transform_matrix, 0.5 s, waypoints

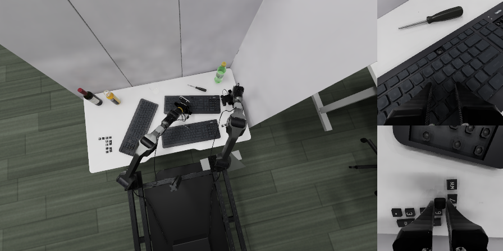R 408 -487 36, -4 -1 -100, 100 5 -4, 15. L 456 -167 25, 46 -48 -75, -72 -70 0, 32. Camera 49 -102 1230, 20 -4 -98, -19 -98 0
right matrix: -0.053 0.998 -0.035 0.408 0.999 0.053 -0.008 -0.487 -0.006 -0.036 -0.999 0.036; gripper: 0.015
left matrix: 0.521 -0.718 0.463 0.456 -0.533 -0.696 -0.480 -0.167 0.667 0.003 -0.745 0.025; gripper: 0.032

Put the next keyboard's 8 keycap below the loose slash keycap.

right matrix: -0.049 0.998 -0.034 0.406 0.999 0.048 -0.010 -0.490 -0.008 -0.034 -0.999 0.031; gripper: 0.011
left matrix: 0.532 -0.720 0.446 0.455 -0.552 -0.694 -0.462 -0.164 0.642 0.000 -0.767 0.018; gripper: 0.031
